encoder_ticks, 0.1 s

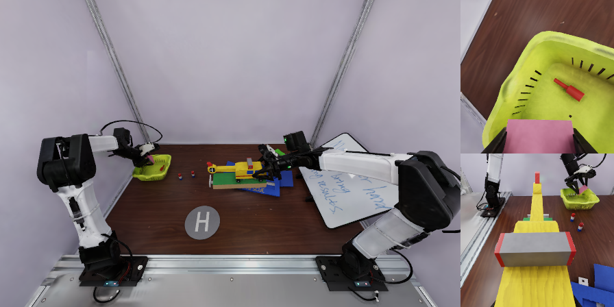R joints 29 88 59 -10 -58 -34, 266 -93 210, -4 94 -34, 100 4 -2, 44. L joints 14 114 83 -29 22 71, 483 454 84, 53 -25 -81, -78 -51 -36, 54. Camera -171 0 651, 78 1 -63, 0 -100 -1
2375,3052,2720,1930,1389,1666,44,2204,3348,2991,1714,2295,2854,54

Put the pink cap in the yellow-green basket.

2379,3051,2721,1927,1388,1665,0,2212,3365,2967,1751,2275,2869,13
